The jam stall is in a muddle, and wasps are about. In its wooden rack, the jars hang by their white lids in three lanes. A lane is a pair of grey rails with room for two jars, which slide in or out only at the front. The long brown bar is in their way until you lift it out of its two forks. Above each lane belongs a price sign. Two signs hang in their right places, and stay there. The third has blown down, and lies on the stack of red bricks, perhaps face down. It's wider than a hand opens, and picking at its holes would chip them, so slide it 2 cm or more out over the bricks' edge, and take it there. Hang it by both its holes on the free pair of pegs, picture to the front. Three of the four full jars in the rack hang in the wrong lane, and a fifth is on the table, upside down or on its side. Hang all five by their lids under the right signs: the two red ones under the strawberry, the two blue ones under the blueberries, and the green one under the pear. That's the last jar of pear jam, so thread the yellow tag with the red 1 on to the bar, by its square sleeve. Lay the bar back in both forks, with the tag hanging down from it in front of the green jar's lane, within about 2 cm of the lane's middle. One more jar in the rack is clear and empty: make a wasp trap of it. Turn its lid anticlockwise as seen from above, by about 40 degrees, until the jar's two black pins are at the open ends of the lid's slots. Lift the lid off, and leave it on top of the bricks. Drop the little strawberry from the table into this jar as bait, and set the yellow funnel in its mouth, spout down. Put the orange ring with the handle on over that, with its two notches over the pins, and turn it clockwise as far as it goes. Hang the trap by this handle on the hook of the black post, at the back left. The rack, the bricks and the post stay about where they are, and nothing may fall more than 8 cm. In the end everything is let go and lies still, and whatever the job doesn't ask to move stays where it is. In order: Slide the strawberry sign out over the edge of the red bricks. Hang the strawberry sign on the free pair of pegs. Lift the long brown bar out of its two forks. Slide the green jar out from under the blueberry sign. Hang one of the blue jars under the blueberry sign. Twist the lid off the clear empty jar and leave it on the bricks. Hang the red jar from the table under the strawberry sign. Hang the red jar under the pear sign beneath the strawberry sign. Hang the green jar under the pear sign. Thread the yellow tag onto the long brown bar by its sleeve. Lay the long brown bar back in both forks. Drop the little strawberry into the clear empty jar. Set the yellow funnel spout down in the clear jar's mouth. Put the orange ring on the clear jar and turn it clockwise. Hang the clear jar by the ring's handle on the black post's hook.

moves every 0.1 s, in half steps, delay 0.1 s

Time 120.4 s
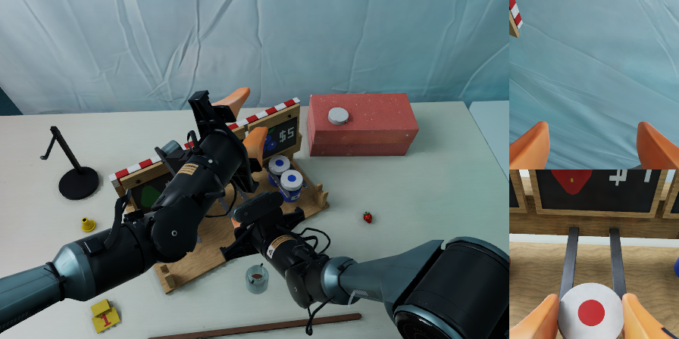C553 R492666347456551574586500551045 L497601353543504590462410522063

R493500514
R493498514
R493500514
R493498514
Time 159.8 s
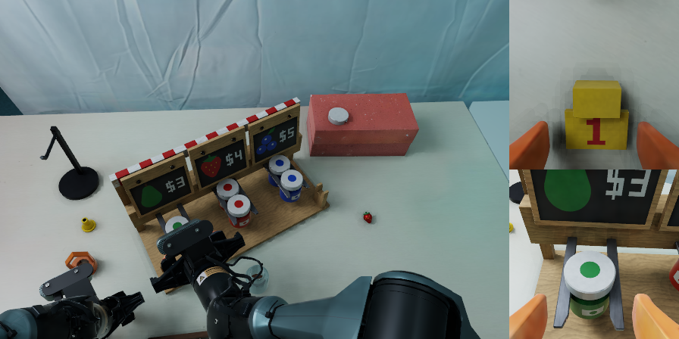C553 R465663332456550575586499551062 L429688302482594528586502551063

L504506506
L504502504
L504502502
L504502502
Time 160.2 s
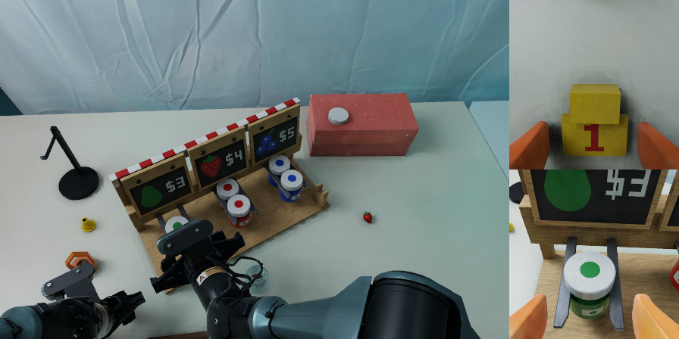C553 R465663332456550575586499551062 L429689302482594528586501551063

L504502502
hold
hold
hold
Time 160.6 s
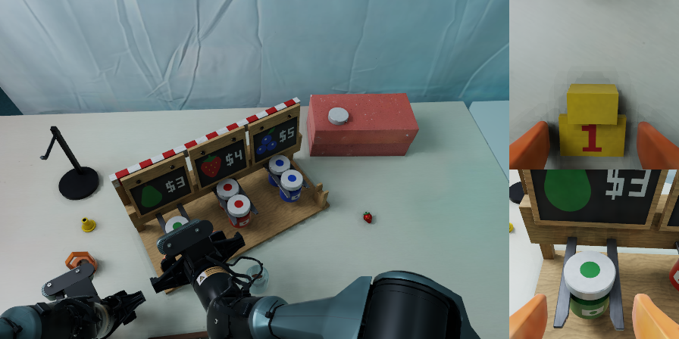C553 R465663332456550575586499551062 L429689302483594528586500552063

hold
L500500500500500500460
L500500500500500500460
L500500500500500500460
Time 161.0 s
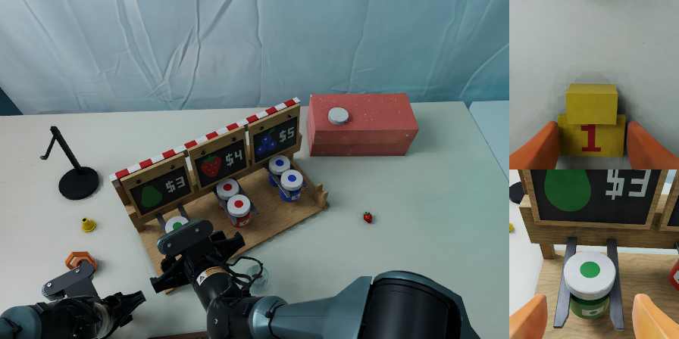C553 R465663332456550575586499551062 L429689302483594528586500552046

L500500500500500500460
L500500500500500500460
L500500500500500500460
hold
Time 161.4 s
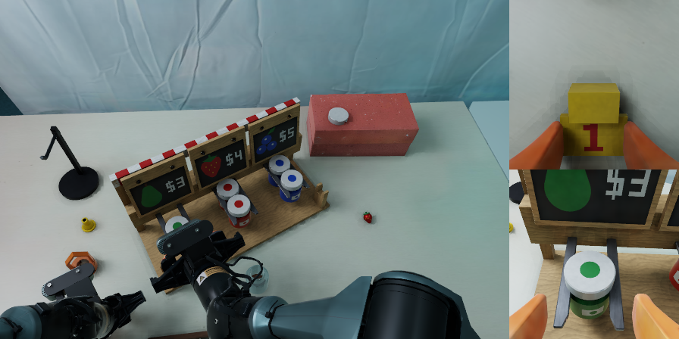C553 R465663332456550575586499551062 L429689302483594528586500552043

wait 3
R505484508502492496461 L500476500
R513470517505486490461 L500452500
R517468513503476484474 L500426496503508492490
R519476509504470476493 L502412494503514484490
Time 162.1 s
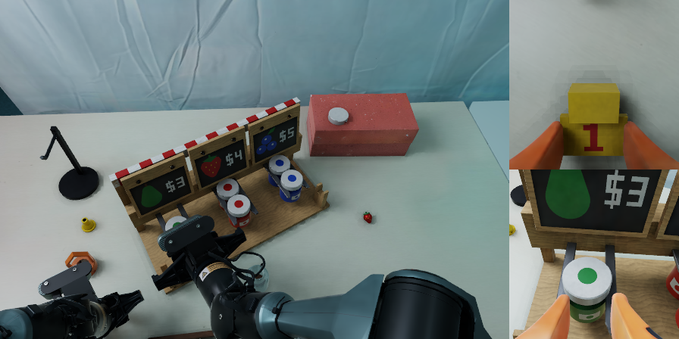C553 R466660333454550573584497554028 L429686302484594529586499551043

R514488501501472478500 L504426494503514484490
R513502491498470476500 L513440491507522480490
R515512481496466474500 L521446489514526477490
R518522471494462470500 L529448490520534475490
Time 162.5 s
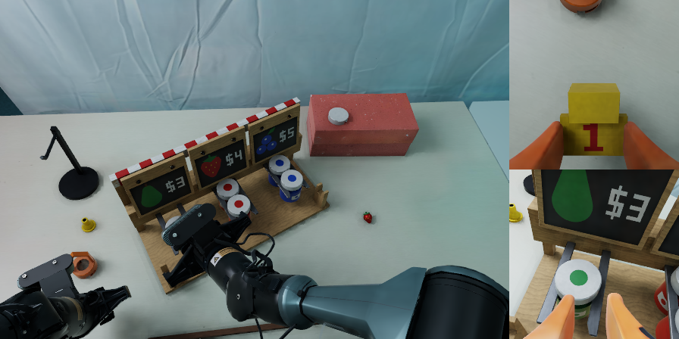C553 R469658333449556565573488568025 L429673301497594534590488541043

R518528465492460467500 L531456486519536477490
R519534457490460467500 L537458490525536478490
R521538453488460469500 L540458495529536478490
R521540447486460471500 L542458499533536480490
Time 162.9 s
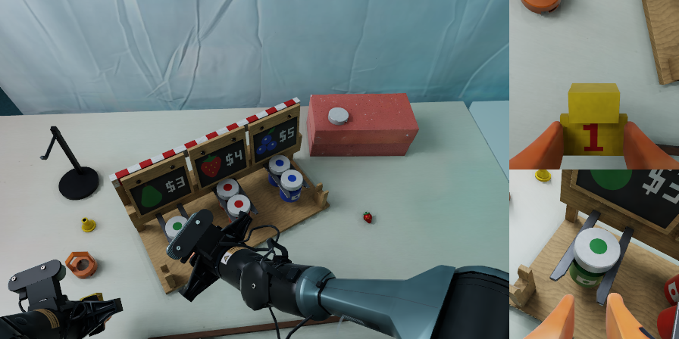C553 R471662327447566553556481581025 L433668298513590541594476524043

R524542443486460473500 L544456501535536482490
R524540439486458473500 L544454503537534482490
R524540435484456475500 L542452505539532484490
R524538433481456477500 L540450507543530487490
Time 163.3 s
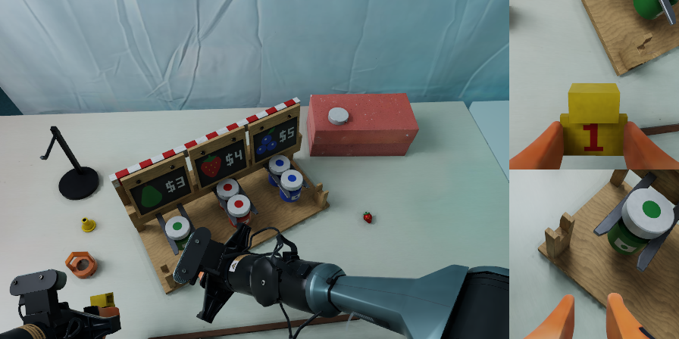C553 R474668318448578535535481592025 L439663297530580552594465501043

R527536430481456479500 L538448508545528489490
R529532426479458481500 L535446510547526491490
R533530424477458481500 L533444510547524491490
R533526428479462483500 L529442512549522493490
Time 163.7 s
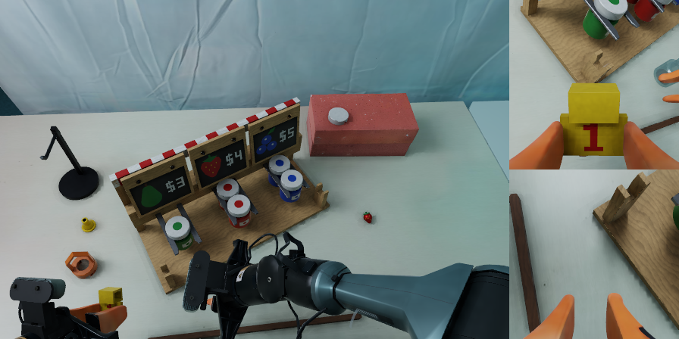C553 R479674307451586515510488599025 L444656298542566563590463478043

R532524434479464485500 L525440514548520497490
R527516448485472489500 L523434518550520501490
R521510461487480491500 L523430521552518505490
R514508475490488495500 L529422522554518507490
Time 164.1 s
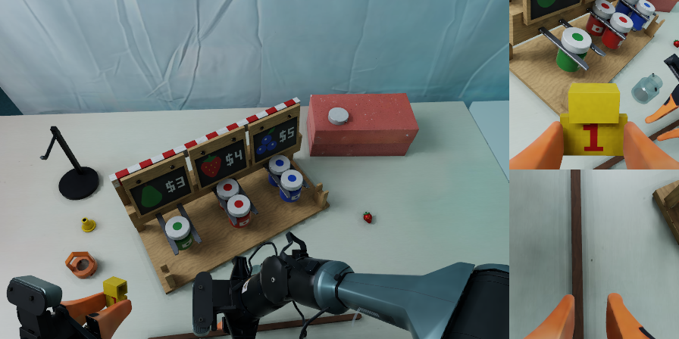C553 R483677298456590500493497600025 L447649299550550571587469461043

R509504487494494498500 L537418522552518507490
R506502492 L529436516538512504490
R504502494 L531438516532510504490
R504500494 L533438516528506504490
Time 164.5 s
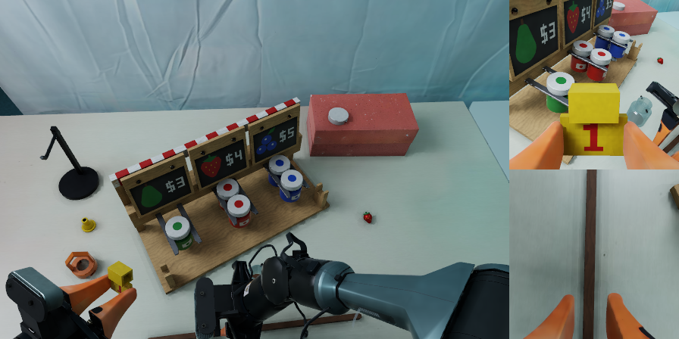C553 R484678296458591497490498599025 L451641302555536576584484447043

R504500494 L533438518526504502490
R502500494 L529442518524502502490
R500500496 L523448516520500501490
L519456513516498501490
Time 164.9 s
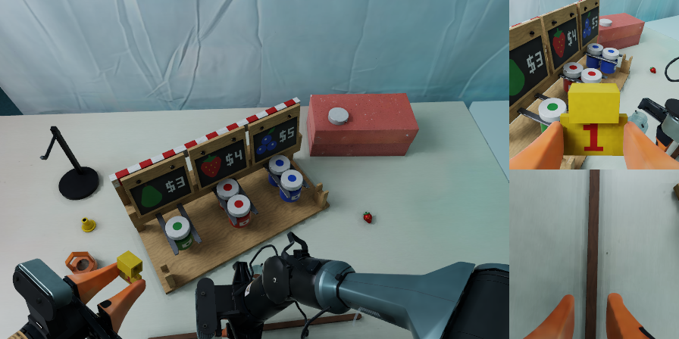C553 R484678296458591496489500599025 L455636304558530576581492442043

L515460513514498501490
L513464515512496501490
L513466515510498501490
L513466513510498501490
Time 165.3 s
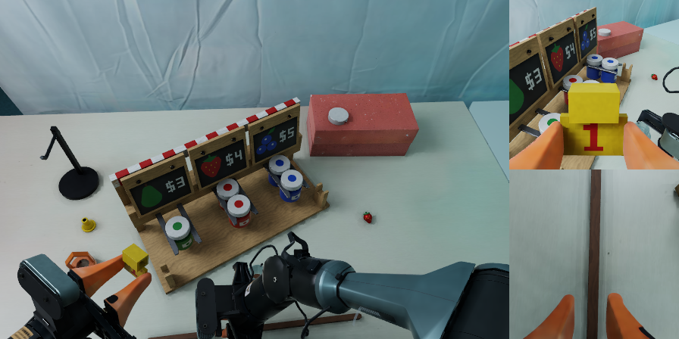C553 R484678296458591495489500599025 L457632305557527578581498441043

L511468511508500499490
L507472508508500499490
L506478506506500496490
L504480504504500496490
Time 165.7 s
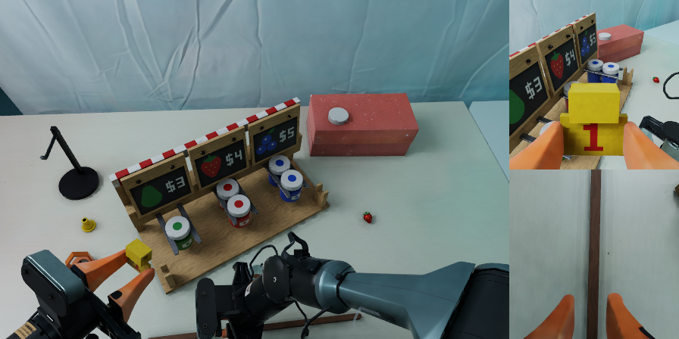C553 R484678296458591495489500599025 L459631306557526578581501441043

L504480504
L504480504
L502484504
L500490502
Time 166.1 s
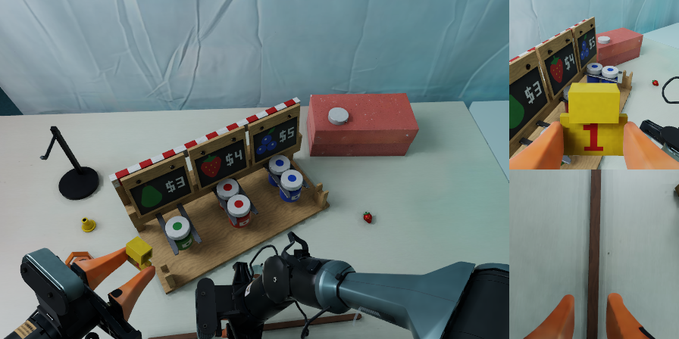C553 R484678296458591495489500599025 L459629306557524578581501441043

L500494500
L500496500
hold
hold
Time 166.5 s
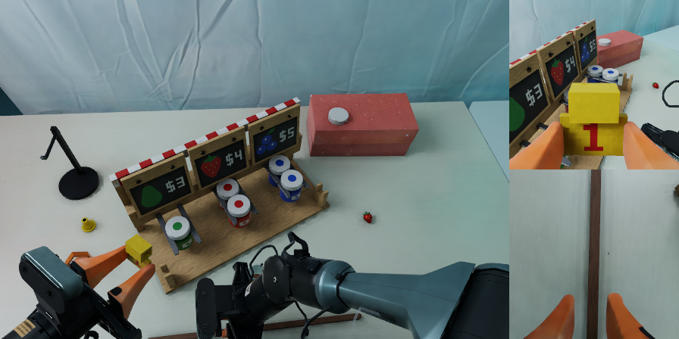C553 R484678296458591495489500599024 L459629307557524579581500441043

hold
R492518501
R486532501
R486534501
R486532505
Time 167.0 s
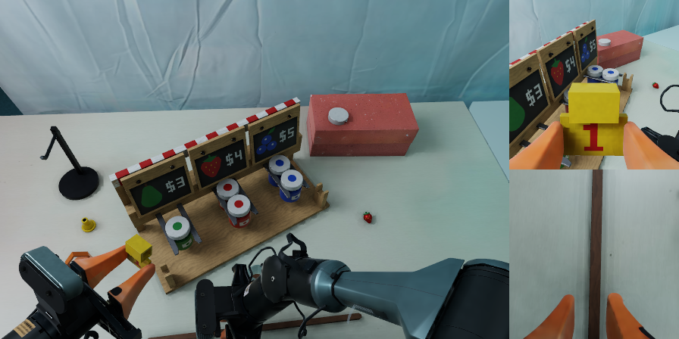C553 R483681296458591494489502599024 L459629307557524579581500441043

R486530503
R486528503
R486524503
R486520503
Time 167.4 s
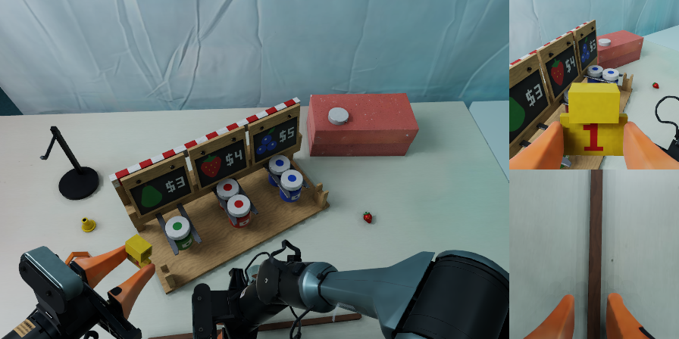C553 R482685295458591494490502599024 L459628307557524579581500441043

R486518505
R486518505
R486518505
R490514503
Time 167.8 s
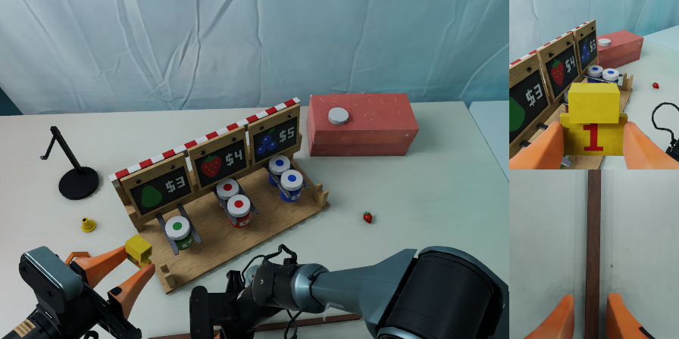C553 R481688296458591494490501599024 L459628307557524579581500441043

R492508503
R494506504
R496504504
R496504504
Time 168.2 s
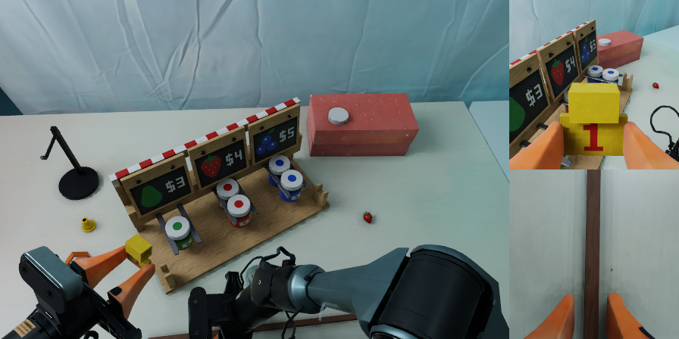C553 R480689296458590495490501599024 L459628307557524579581500441043

R496504504
R496502502
hold
hold
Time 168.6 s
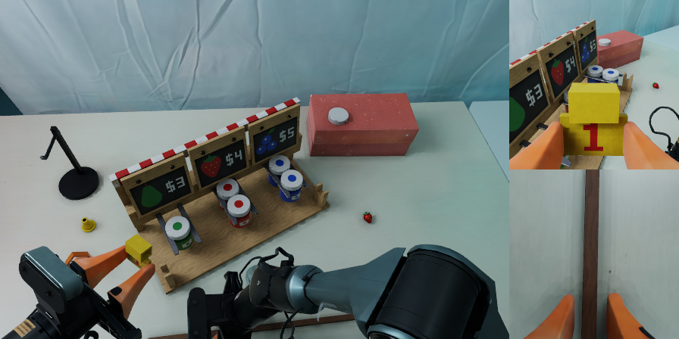C553 R480689296458591495489500599024 L459628307557524579581500441043

hold
hold
R500500500500500498476
R500500500500500498476
R500500500500500500489
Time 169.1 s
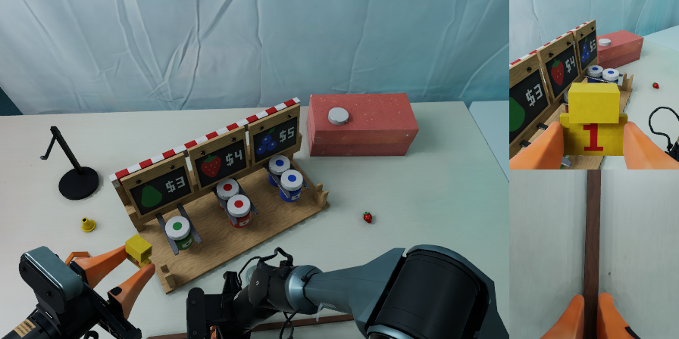C553 R479689296458591496489500599010 L459628307557524579581500441043

R502502500500498500491
R502502500500498500491
R502502498500500500491
hold
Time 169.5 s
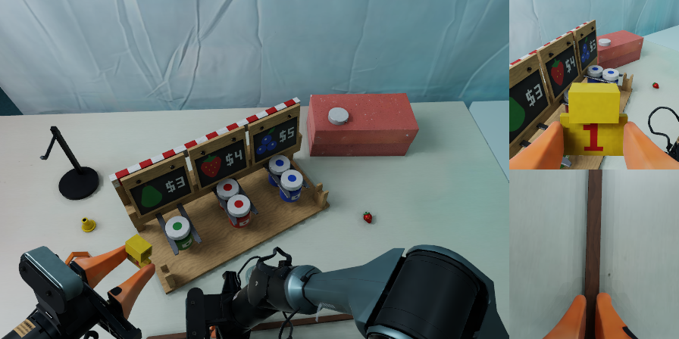C553 R479689296458591496489500599009 L459628307557524579581500441043

hold
hold
hold
hold
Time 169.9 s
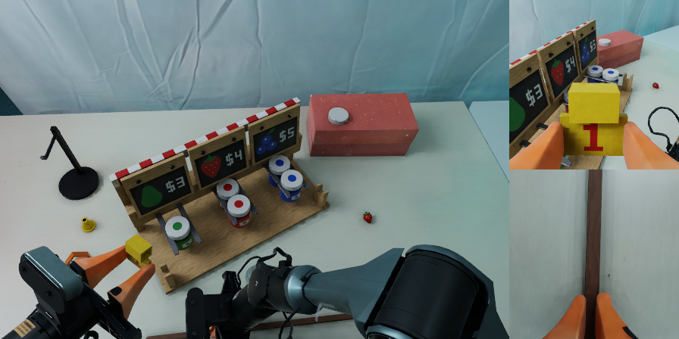C553 R479689296458591496489500599009 L459628307557524579581500441043

R502476498
R502452498
R500424494494506500491
R495406492490510499491
R492398494488516499491
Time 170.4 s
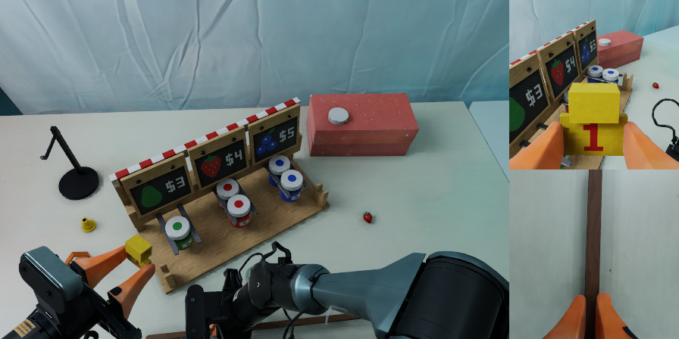C553 R480683295459591495491501600009 L459628307557524579581500441043

R494426498492514499491
R498426498492518499491
R498418496490522499491
R498406498488528499491
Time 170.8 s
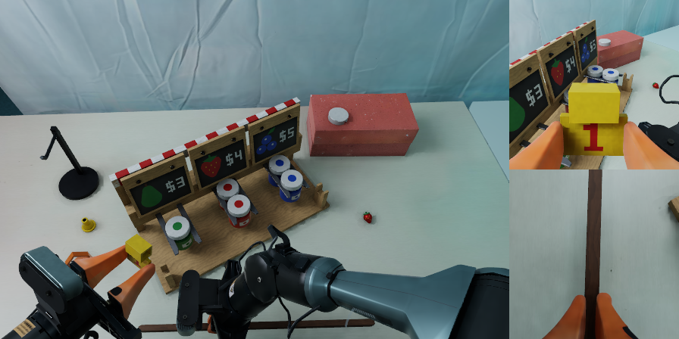C553 R479671295459591493500507600009 L459628307557524579581500441043

R504402500488530499491
R512402503490534497491
R514410503492532497491
R524412506494534498491
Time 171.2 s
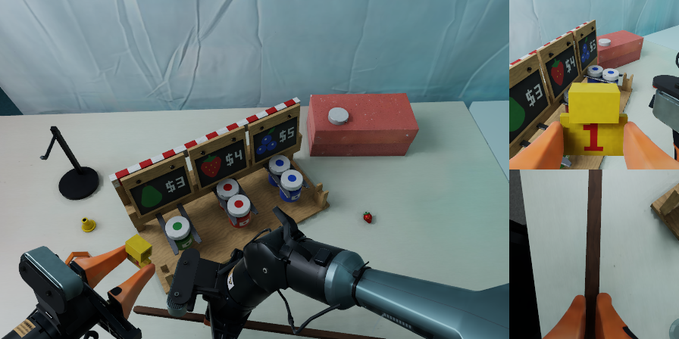C553 R480658294460591493516514598009 L459628307557524579581500441043

R533412510494538500491
R529428510496532500491
R541438511496536504491
R552442509495542508491
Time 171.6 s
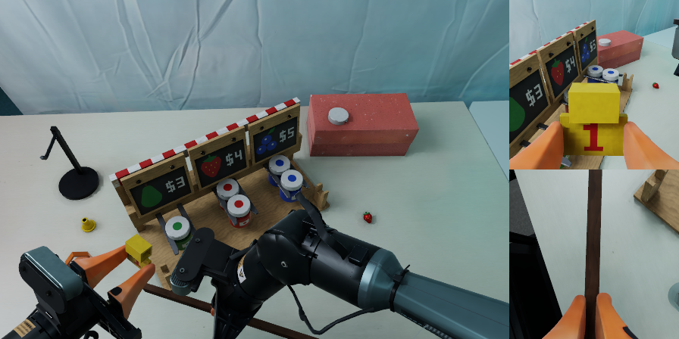C553 R484647294460592497534518592009 L459628307557524579581500441043

R560454500491544513491 L501510508
R563470490487544515491 L503520516
R549486485485534515491 L504540528
R531490484487526515491 L504558534
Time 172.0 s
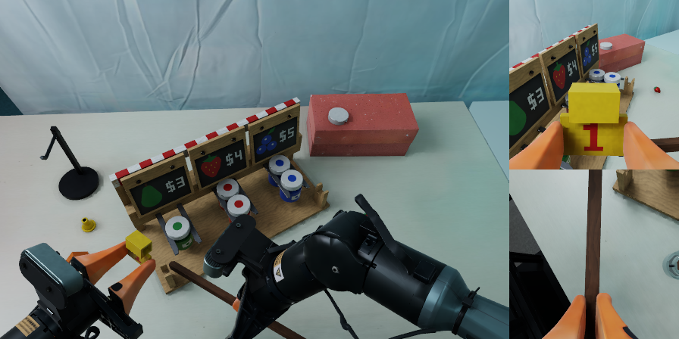C553 R493641294455589502551525582009 L459629309557522579581500442043

R515490491493516512491 L508566537
R511496491492512505491 L510562531498506500490
R509500491490510501491 L510552525500506500490
R509500491490510499491 L507544518
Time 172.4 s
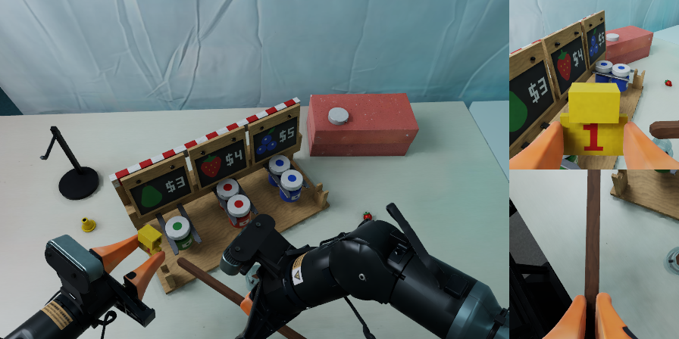C553 R494639294449586504554527580009 L460638316556523579581501442043

R509502489490510499492 L505538514
R509502489490510499492 L508528503
R509502491490510499492 L512520493
R508504493490510499492 L513518487
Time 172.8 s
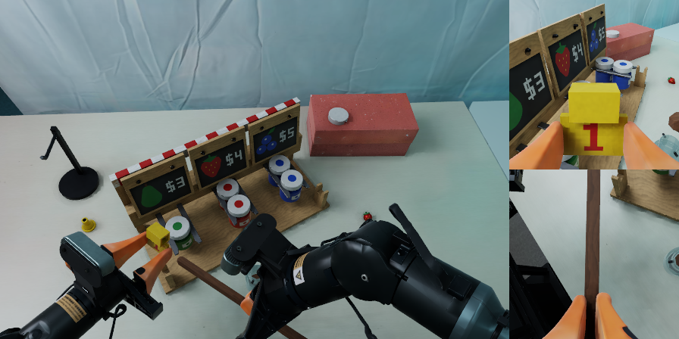C553 R495638294449586505554527580009 L461642318558522579581501441043

R507504490490510499492 L511518487
R507506490490508497492 L511518487
R507506490490508497491 L509518487
R507506490490508497492 L505516490
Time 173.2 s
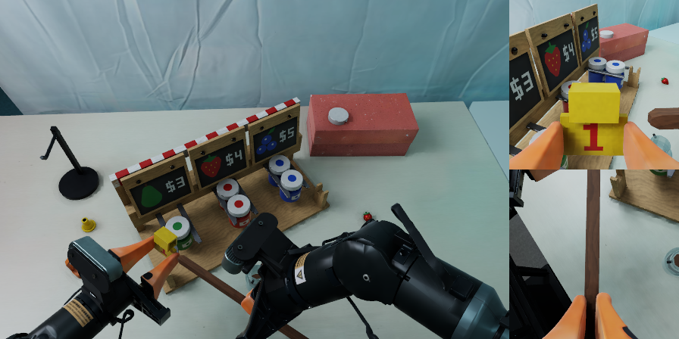C553 R495638295449586505554527580009 L465642317558522578580500440043

R507506490490508497491 L498516494
R507506490490508497492 L496516494
R507506490490508497491 L496514496
R507506490490508497492 L496516494
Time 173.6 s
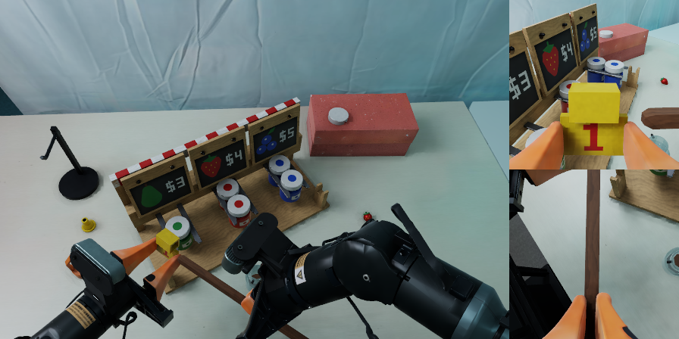C553 R495638295449586505554527580009 L465642316558522579580500441043

R507506490490508497492 L496516496
R507506490490508497491 L498512496
R507506490490508497492 L498508498
R507506490490508497492
